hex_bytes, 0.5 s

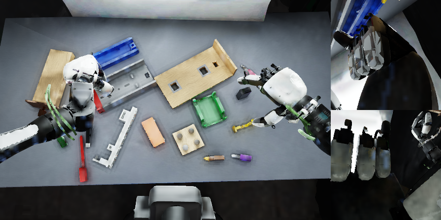R 227 745 257, -80 59 -8, 31 31 -90, 100, tips 33 135 69, 34 8 81, 25 72 4, 39 72 -9, 54 69 -26. L -198 790 330, 67 69 29, -45 6 89, 22, tips 31 -93 68, 31 -48 68, 17 -69 6, 32 -69 -7, 46 -70 -20. Camera 867, -2 96 29, 100 2 0

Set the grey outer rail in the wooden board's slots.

80080080080080080000080080080080080080080080080080080080080080080075394F8908E5910829AE77FE7F480480180C805800800800800800800800800800
